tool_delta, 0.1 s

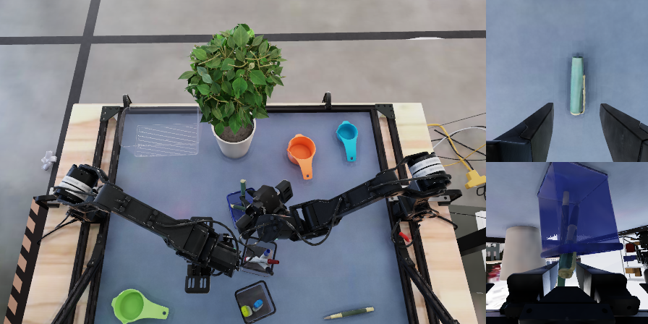R 17 921 314, -65 45 61, -72 -9 -69, 24. L -103 971 156, 0 100 0, -1 0 -100, 34. Camera 1035, 1 91 41, 100 -1 0

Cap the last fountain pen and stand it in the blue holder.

R496500491500500500501 L500500500500500500501
